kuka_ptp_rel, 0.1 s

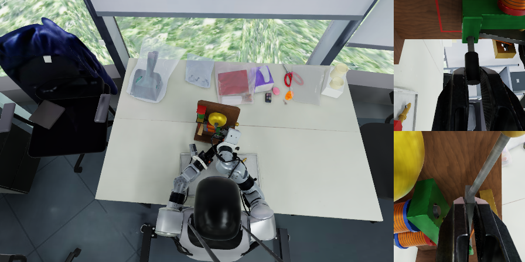R joints -44 -7 25 -24 57 35 -75, 369 -51 179, 95 -9 -30, -18 -95 -26, 6. L joints -13 5 -7 -7 -97 29 7, 319 -19 110, 75 -66 2, -2 1 100, 11. Camera -33 51 1038, 41 2 -91, 4 -100 -1

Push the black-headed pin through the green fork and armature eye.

R: GRIP(0.0)
L: PTP_REL {A1 -0.80, A2 -0.01, A3 0.11, A4 0.68, A5 -0.09, A6 -0.04, A7 0.09}
L: GRIP(0.0)
